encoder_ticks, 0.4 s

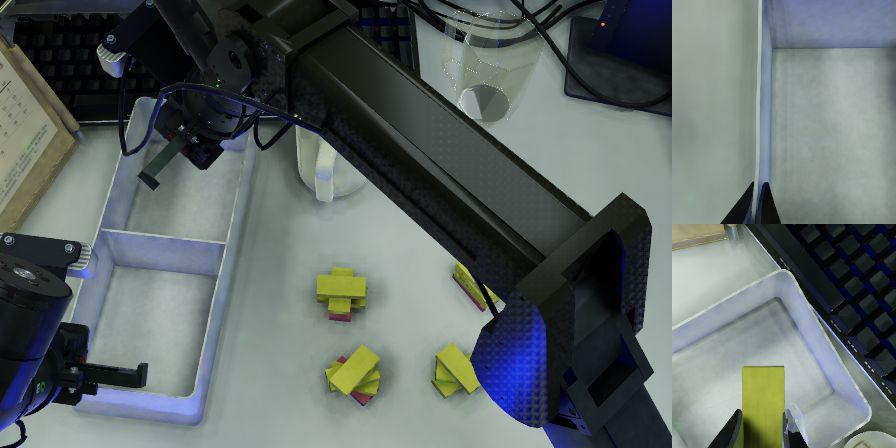R joints 41 142 143 -59 0 -13, 448 91 112, 35 34 -88, 80 -60 8, 19. L joints -32 66 33 -21 -16 -19, 260 189 60, 56 -8 -83, -14 -99 0, 2. Camera -5 -5 711, 51 -4 -86, -1 -100 4
2518,3669,3673,1372,2043,1904,19,1680,2803,2420,1806,1870,1827,2

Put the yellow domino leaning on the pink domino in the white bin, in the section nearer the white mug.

2522,3706,3650,1437,1993,1790,8,1680,2803,2420,1806,1870,1827,0
